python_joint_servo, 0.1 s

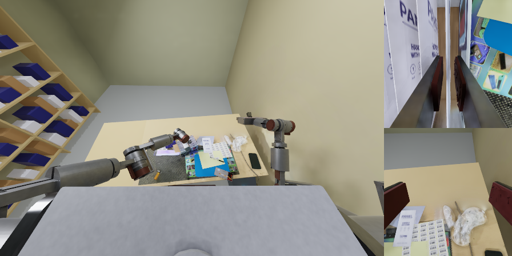R joints 117 -77 -85 -92 17 72 -5, 625 -405 381, 74 3 -67, 2 -100 -3, 84. L joints -122 -110 147 -28 -24 49 20, 533 35 87, 10 -23 -97, -92 -40 0, 11. Torso joints 306. Base. Camera 63 0 1015, 60 0 -80, 0 -100 0
right.servo_j([2.038, -1.340, -1.480, -1.612, 0.294, 1.263, -0.084])
right.gripper.move(0.084)
left.servo_j([-2.121, -1.914, 2.571, -0.496, -0.422, 0.856, 0.354])
left.gripper.move(0.011)
torso.move(0.306)
base.move(0.000, 0.000, 0.000)

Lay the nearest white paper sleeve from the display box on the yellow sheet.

left.servo_j([-2.124, -1.919, 2.569, -0.480, -0.425, 0.847, 0.361])
